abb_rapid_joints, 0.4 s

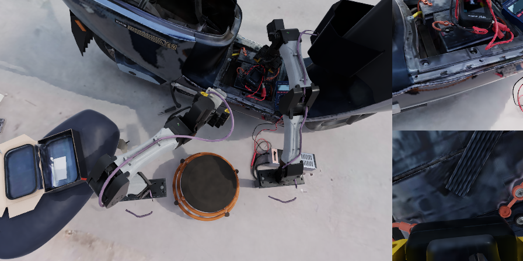R joints 3 144 150 -84 4 46, 520 -296 93, 21 -7 -98, -68 -73 -9, 65. L joints -53 79 58 -9 -8 -4, 278 -16 199, 63 -61 -49, -69 -72 0, 90. Camera -84 137 953, 32 -8 -94, -9 -99 6
T_ROB_R: MoveAbsJ [2.8,144.1,149.8,-83.8,4.4,46.1], vmax, fine, tool0;
T_ROB_R: g_MoveTo 65.1;
T_ROB_L: MoveAbsJ [-53.0,79.1,58.4,-8.6,-7.7,-4.3], vmax, fine, tool0;
T_ROB_L: g_MoveTo 89.5;

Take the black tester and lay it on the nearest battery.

T_ROB_R: MoveAbsJ [1.9,146.5,150.5,-88.1,2.5,48.4], vmax, fine, tool0;
T_ROB_R: g_MoveTo 42.3;
T_ROB_L: MoveAbsJ [-53.0,79.1,58.4,-8.6,-7.7,-4.4], vmax, fine, tool0;
